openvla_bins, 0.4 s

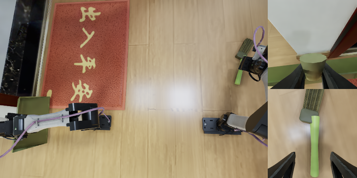R 585 -125 869, 25 -21 95, 94 30 -18, 55. L -586 164 800, -71 5 70, 14 -97 21, 24. Camera 1001, -13 -19 -97

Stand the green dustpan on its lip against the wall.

128 128 128 128 128 128 156 123 142 128 125 123 133 0
